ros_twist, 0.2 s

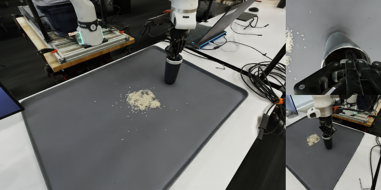R 596 121 120, -2 3 -100, -5 100 3, 1. Camera 921 -353 463, -52 46 -72, 65 76 2

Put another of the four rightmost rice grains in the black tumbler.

twist: {linear: {x: 0.001, y: 0.004, z: 0.000}, angular: {x: 0.02, y: -0.02, z: -0.03}}
gripper: {position: 0.000}
